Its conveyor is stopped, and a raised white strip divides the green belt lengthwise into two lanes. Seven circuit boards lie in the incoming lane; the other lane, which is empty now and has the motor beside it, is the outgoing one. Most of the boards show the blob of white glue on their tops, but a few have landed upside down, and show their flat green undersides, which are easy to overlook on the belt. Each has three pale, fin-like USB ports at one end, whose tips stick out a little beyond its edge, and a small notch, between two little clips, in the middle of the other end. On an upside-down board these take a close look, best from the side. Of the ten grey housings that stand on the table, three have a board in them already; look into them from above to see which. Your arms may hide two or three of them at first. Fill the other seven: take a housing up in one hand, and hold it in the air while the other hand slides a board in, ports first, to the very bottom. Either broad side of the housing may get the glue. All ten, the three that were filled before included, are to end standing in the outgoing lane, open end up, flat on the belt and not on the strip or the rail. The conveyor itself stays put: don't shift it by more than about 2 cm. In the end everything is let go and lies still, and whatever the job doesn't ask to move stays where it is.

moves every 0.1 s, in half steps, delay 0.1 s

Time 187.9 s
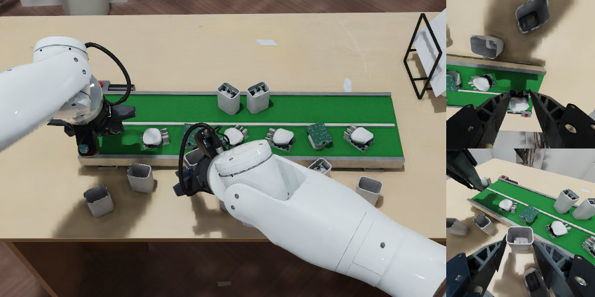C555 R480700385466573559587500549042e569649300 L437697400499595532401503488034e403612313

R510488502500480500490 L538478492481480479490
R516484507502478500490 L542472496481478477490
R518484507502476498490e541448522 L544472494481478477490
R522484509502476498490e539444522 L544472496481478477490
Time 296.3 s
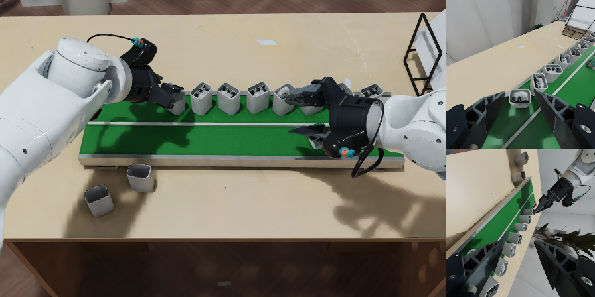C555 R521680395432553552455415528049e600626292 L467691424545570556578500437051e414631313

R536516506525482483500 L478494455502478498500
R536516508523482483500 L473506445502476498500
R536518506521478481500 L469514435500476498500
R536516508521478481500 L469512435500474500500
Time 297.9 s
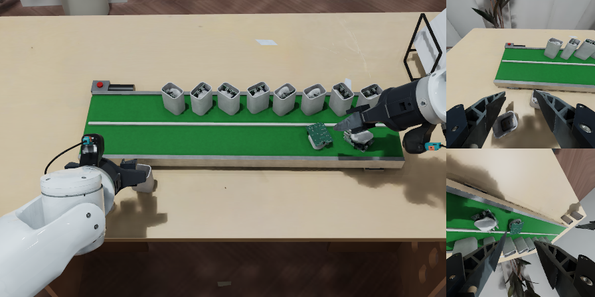C555 R548693397443578526424461448049e592615305 L441699380493569572600501509051e394646276

R529508511503478470500 L489506471500474498500
R531510513500480468500 L493504474500474498500
R525508511501482470500 L493502478500476498500
R520506509503484474500 L497502484500480498500
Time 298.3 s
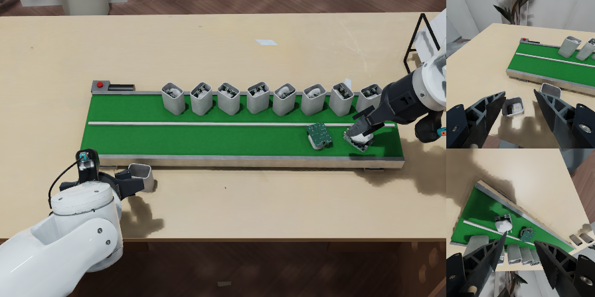C555 R554695398458589519426478437049e587611310 L438701374480569569596501527051e397650273

R516504507503488478500 L498502490500482498500
R514504507501490480500 L498500492502484498500
R512504507501492478500 L496500492502484498500
R510504506503492478500 L496502492500484500500
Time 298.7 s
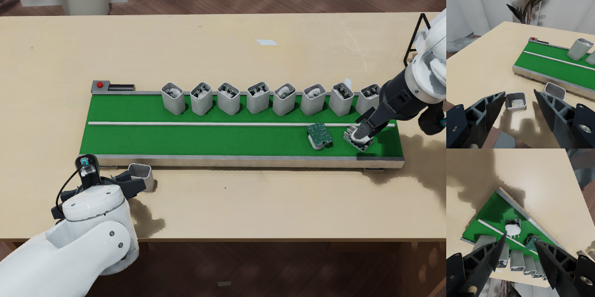C555 R558697399471594516428490431049e584609313 L437701372472569567592500539051e400653273

R506502504503492486500 L498500496500490500500
R504502502501492488500 L500500496500492498500
R506502504501492484500 L496500494500490500500e518516491
R502500504502496490500 L498500496500494500500e516516491
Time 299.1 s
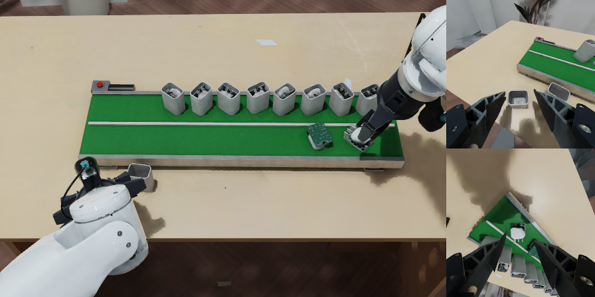C555 R560698399481597516431499428049e583607314 L436701371467569564589501545051e403655273

R496500504
hold
hold
hold
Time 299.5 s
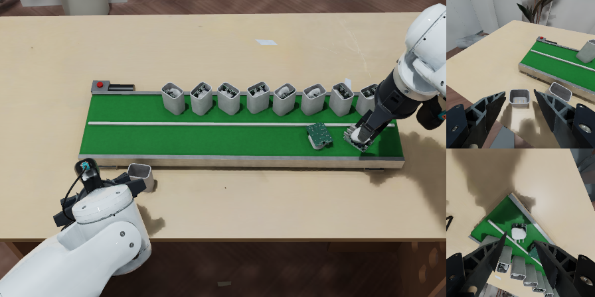C555 R560697400482597517431500427049e582607315 L436701371467569564589501546051e404657272

R500508502 L498506504
R500516504500498500500 L496514506
R500532504500496500500 L494530506
R500544502500494498500 L496542506
R500544498 L498542502
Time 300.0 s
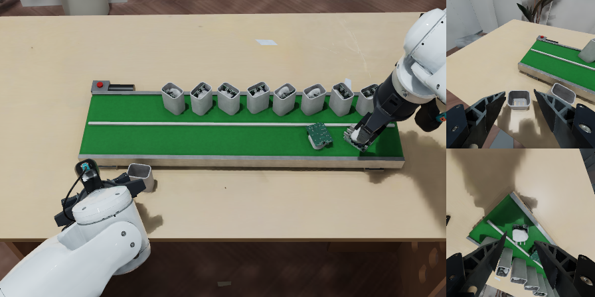C555 R560703401482597517433500426049e579609315 L435706372467569564589500546051e405657272

R500536498 L500536498
R500524498 L500526498e513512487
R498518498 L500520498e511512487
R498512500 L500514498
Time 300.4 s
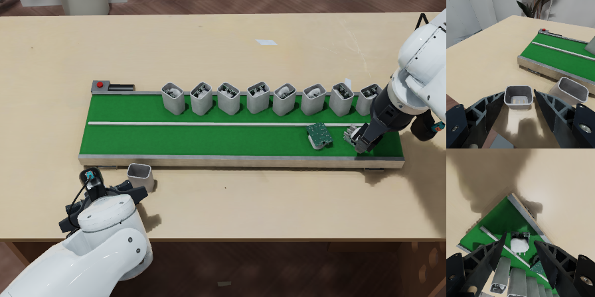C555 R560708400482597516433500425049e577612316 L435711372467569564589500545051e406659271

R500508500 L500508498
R500504500500500500460 L500502500500500498460
R500502502500500500460 L500502500500500498460
R498500502500500500463 L498500500500500500460
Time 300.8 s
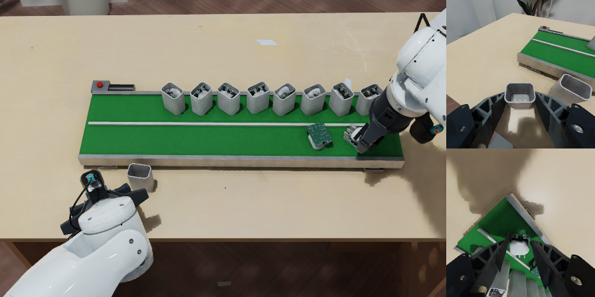C555 R560709400482597516433500425034e576613316 L436712372467570564589500545042e407659271

R498500500500500502466 L498500500500500500460
R498500500500500502466 L498500500500500500460
R500500500500500500466
R500486500 L500486500
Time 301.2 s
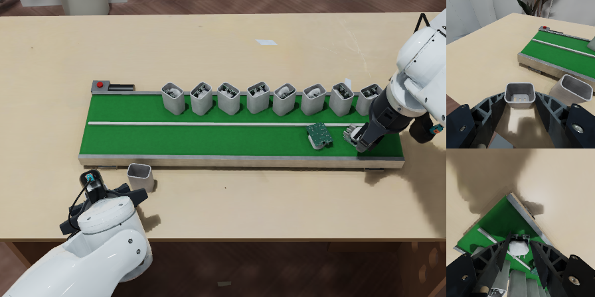C555 R560709400482597516433500425034e577613316 L435712372467570564589500546042e407659271

R500472500 L500472500
R502446502 L500446502
R502428502 L500428502
R500448504 L500448504e504504498
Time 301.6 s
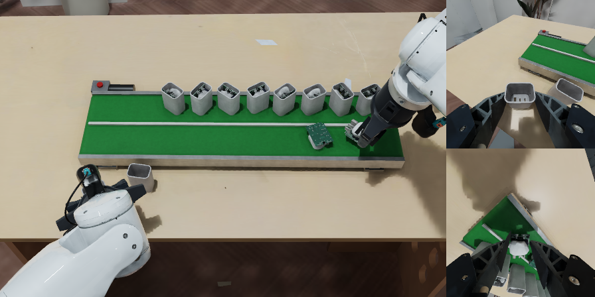C555 R560701400482597516433500426034e579609316 L435704372467570563589500546042e406659271

R500478504 L500480506e508506496
hold
hold
hold
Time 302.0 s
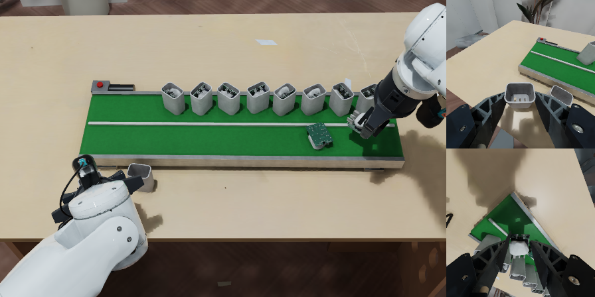C555 R560698400482597516433500425034e581606315 L435702372467570564589500546042e406659271

hold
R494496500500504506490 L500492500
R488494499499510514490 L500482500
R474490497499516522490 L502478502502506500490
R464488496499522528490 L504482506502512500490
R458484494499524530490 L510488506500522502490e481488489
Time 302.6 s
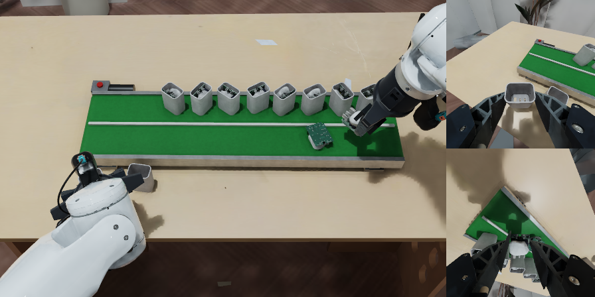C555 R554695400470594518427489433034e584608313 L436699373470570565591499542042e405658270

R458484494497526530490 L514490507500530502490e473484487
R456484492495526528490 L516492507500532500490
R456486492493524528490 L514492509500532500490
R454486492493524528490 L514490509500532502490
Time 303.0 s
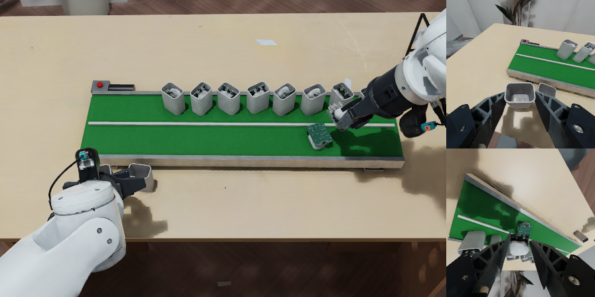C555 R545692399455586523420471448034e589611309 L440697374486570570598499520042e399653269

R458486492491528526490 L514490509500532502490
R455486490489528525490 L517488511502532502490
R455486490487526525490e511506489 L515488511502532502490
R453486490487526525490e508500494 L514490509500532502490
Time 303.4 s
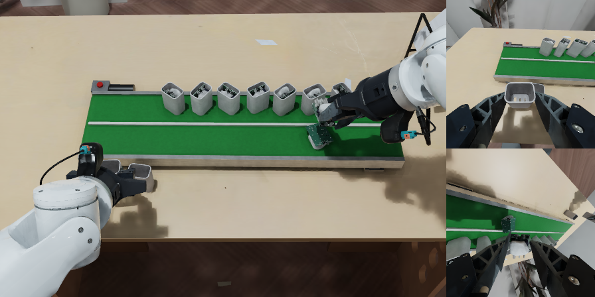C555 R535688397443578527419452468034e592614306 L445696376503569572600499496042e393647270

R460486494487526519490 L513492511500532502490
R458482494483526519490 L513492511500532502490
R454484492481524521490 L511492511500532502490
R454486492481524521490 L513492511500532502490
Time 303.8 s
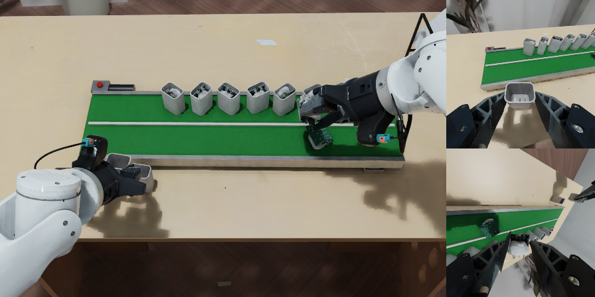C555 R527684396438573529423438490034e593615305 L449694378521569569596499472042e388641272

R454486494481526519490 L511492511502532502490
R454484492477524517490 L513492511502532502490
R454484492475522517490e492494508 L511494513500530502490
R452482494475520517490e489492511 L513492513500530502490
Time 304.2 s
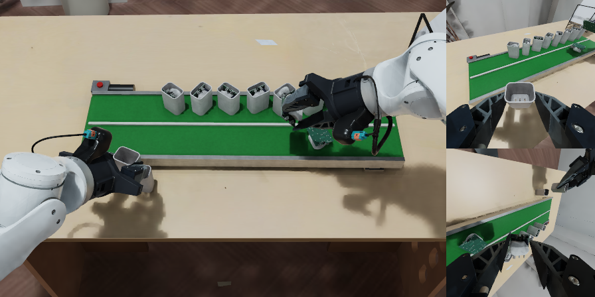C555 R518681395433568529433428515034e592616305 L453693380537569562587499450042e386636275

R454482494477520515490 L513490513500532502490
R452482496475520515490 L515490513500532502490
R452482492473518517490 L513490515502530500490
R452482494471518515490 L517490515502532500490
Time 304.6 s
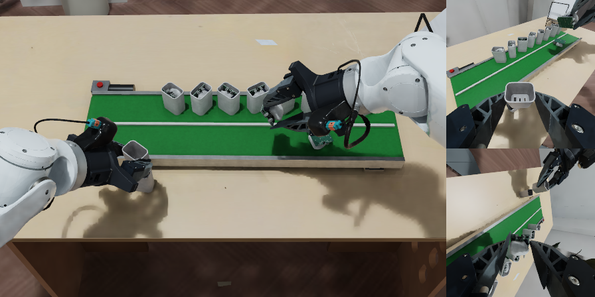C555 R508677393429565526446425538034e590616307 L457691381550569552572499431042e386633281

R456484496471518515490 L515492513500532502490
R452482496471516515490 L517490515502530500490
R454484496471516515490 L519490515502530500490
R452484494469516516490 L519492513500532500490
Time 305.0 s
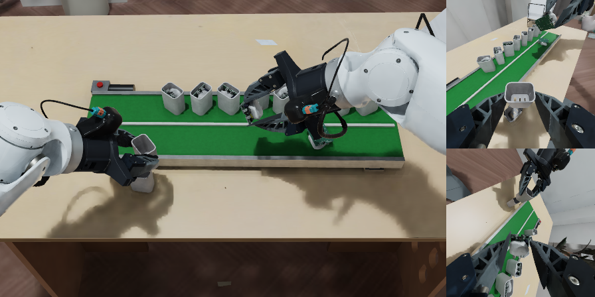C555 R499673392424562521460431560034e586617310 L461690383561569539554500416042e389631288

R454484494469514518490 L519490515500532500490
R452484494469512518490 L517490515502532500490
R454486494469514516490 L519490515502532500490
R452484494469512518490 L519490515500530500490
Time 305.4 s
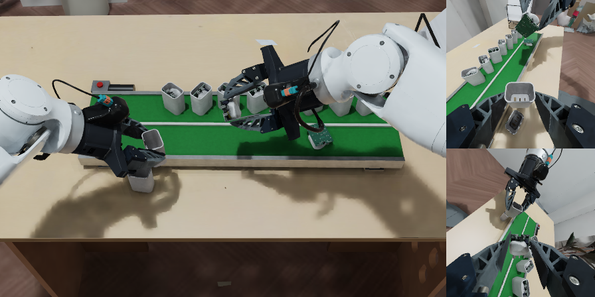C555 R490670391419557516475443578034e581619313 L465689384569569523532500405042e394630296

R454484492467510518490 L519490515500530500490
R454486494467512518490 L519490515502532500490
R452484494469512520490 L519490515502532502490
R454486492469510520490 L519490515500532502490
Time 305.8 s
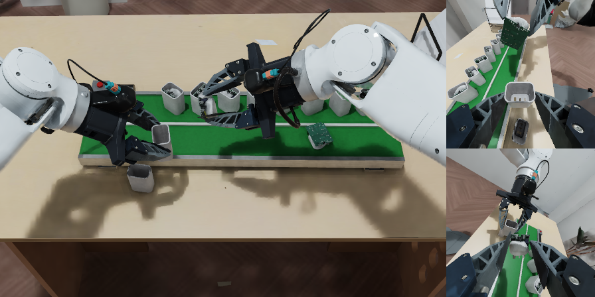C555 R481666390413548511489460591034e576621314 L468687386572569507509500400042e403629306

R456488494469510520490 L517492513500530500490
R472494495481506511490 L511494511502516500490
R476498497481506511490 L506496508500510500490
R476496499477508515490 L502498504500510500490
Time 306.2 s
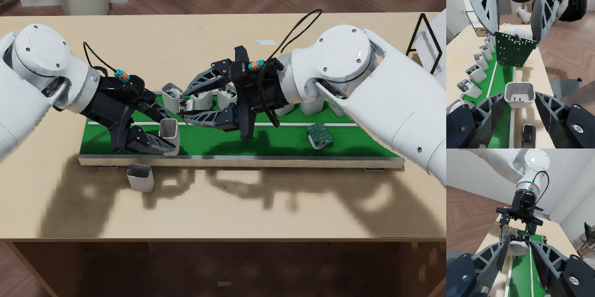C555 R475663389409540508498475597034e572624315 L471686387572569496494500400042e411626314

R476498497481506513490 L504498506500508500490
R480502497483504511490
R482500501483504511490
R484504501483506511490 Le492488500
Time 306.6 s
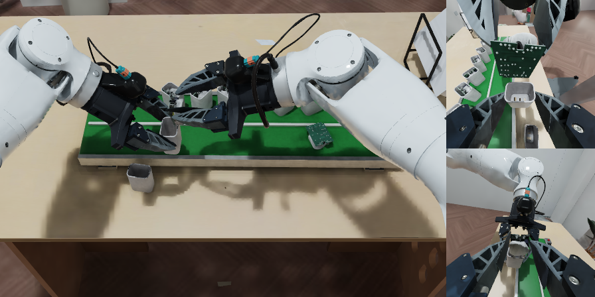C555 R470663389406533507503489599034e569627315 L471686388572569493491500400042e414625316

R486502501484504509490 Le492486500
R486504501486504509490 L494502500
R484500501487504511490e482520497
R488502499490504506490
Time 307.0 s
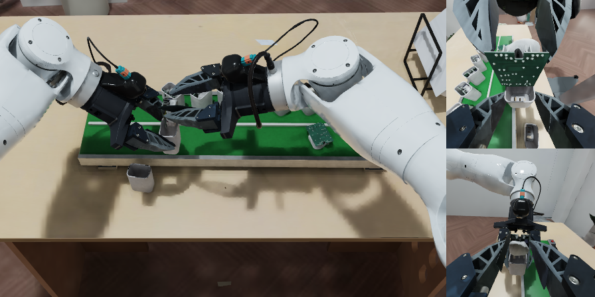C555 R468663389404527507507498600034e566629315 L471686388572569493490500400042e414624316

R494504498494502502490
hold
hold
hold
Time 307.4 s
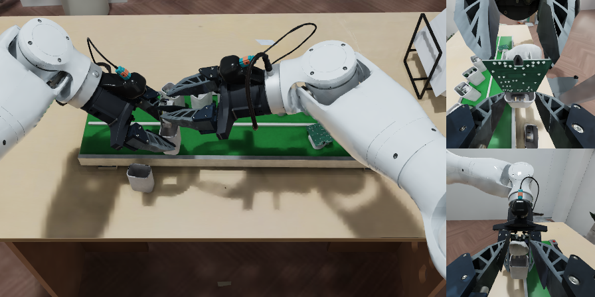C555 R467663389404526508508501600034e565631315 L471686388572569493490500400042e414624316

hold
R500506498500498502490
R502512500500496504490
R502514500
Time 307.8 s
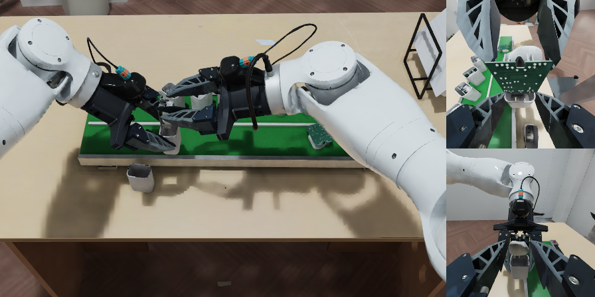C555 R467664389403525506506501600034e564631315 L471686388572569493490500400042e414624316

R500514502
R500512500
R500512500
R500514498
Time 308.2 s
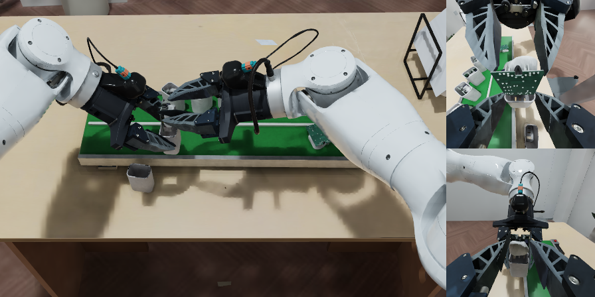C555 R468666389403524506506501600034e562632315 L471686388572569493490500400042e414624316

R500516498
R500514498
R498514498
R498516498
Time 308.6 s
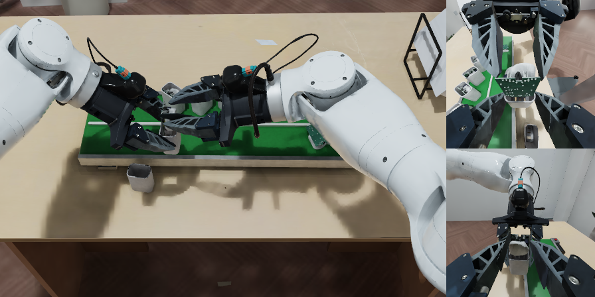C555 R468669389403524506507501600034e561633315 L471686388572569493490500400042e414624316

R500516498
R500514500
R500516500
R498514498
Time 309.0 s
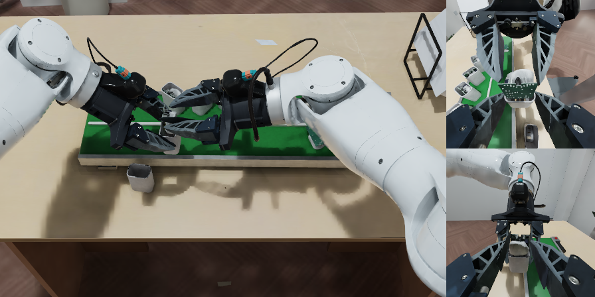C555 R468671389403524506506501600034e560633315 L471686388572569493490500400042e414624316

R500514498
R500514498
R500516498
R498516498
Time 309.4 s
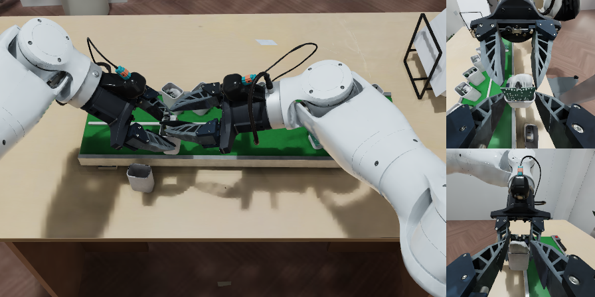C555 R468674389403524506507501600034e558634315 L471686388572569493490500400042e414624316

R498516498
R500514498
R500508498500500500514
R500504500500500500508
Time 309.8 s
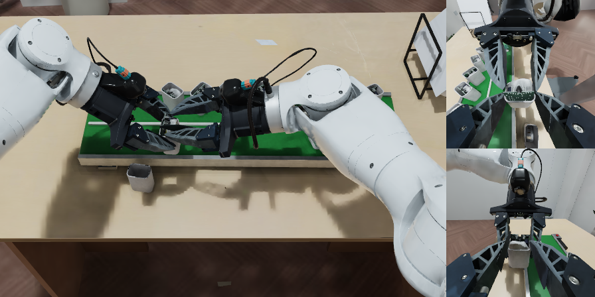C555 R468676389403524506507501600034e557634315 L471686388572569493490500400042e414624316

R500502500502500500507
hold
hold
hold
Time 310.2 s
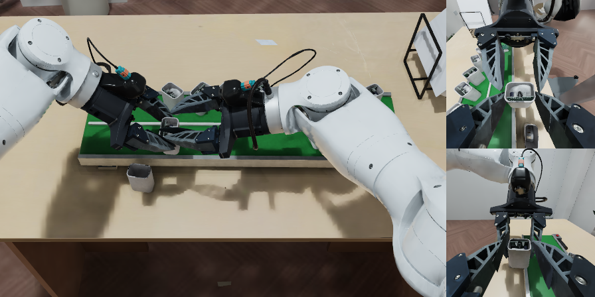C555 R467676389403524506506501600042e557635315 L471686388572569493490500400042e414624316

R500500500500500500478
R498498500500500500478
R496496500500500500475
R496494500500500500486
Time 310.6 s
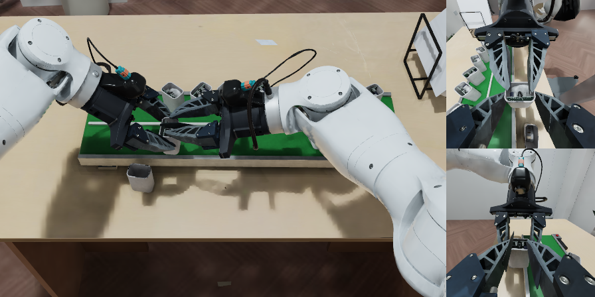C555 R467676389403524506506501600015e557635315 L471686388572569493490500400042e414624316

R498502500500500500493
R500510500
R500514500
R498516498
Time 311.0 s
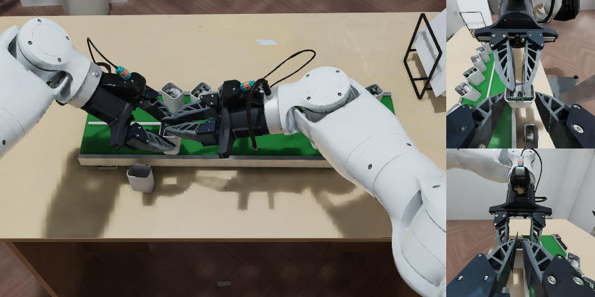C555 R467676389403524506507500600007e556635315 L471686388572569493490500400042e414624316

R498516498
R500500500 L504498500
R500500500500500500500 L504496500
L504496500
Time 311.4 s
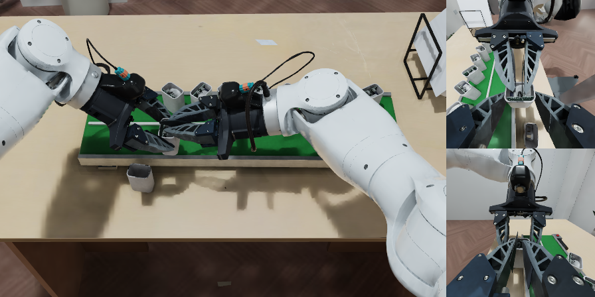C555 R467677389403523506506500600007e555635315 L471686388572569493491500400042e414624316

hold
hold
hold
R508496498
R518486497
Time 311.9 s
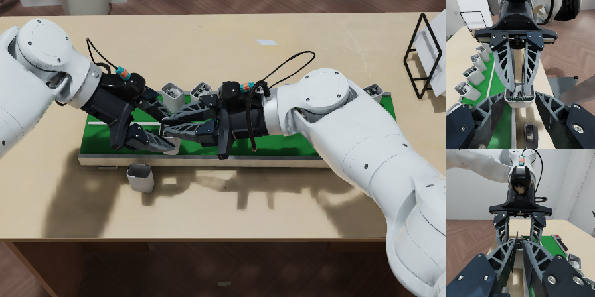C555 R467676389403523506506500600007e557634315 L471686388572569493490500400042e413624316

R536472498500500498500 L496504510500492502490
R550460500502500498500 L487512519500484502490
R550468506511496489540 L476520537500474502490
R542486506519492481540 L468526552498466500490
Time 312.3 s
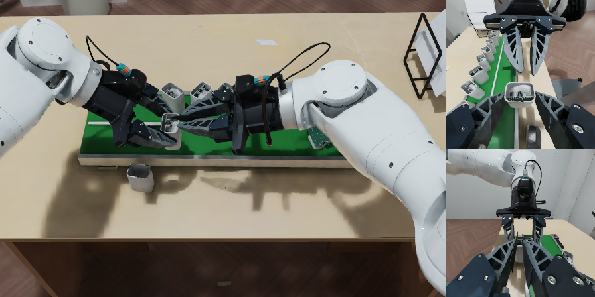C555 R475671389404527506505497600020e564632315 L470686392572569501500501400042e413624316

R536498504523488477530 L465530560498462500490
R538502506523486477511 L465532562498462502490
R524500507513492487500 L476522535498478502490
R524500509515492485500 L478522535500478500490
